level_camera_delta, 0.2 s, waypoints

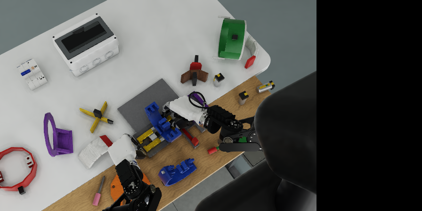R 28 1138 470, -74 52 -42, -62 -31 72, 5, tips -108 121 149, -121 155 165, -106 114 121, -122 112 104, -143 110 95. L -65 1164 396, 54 67 51, -65 -4 75, 1, tips 49 123 185, 51 162 195, 52 125 145, 71 130 131, 93 133 126. Camera 1173, 0 91 42, 100 0 0

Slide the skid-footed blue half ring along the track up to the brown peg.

R499500498500500500497t500500500i500500500 L497498497500499500502i500500500
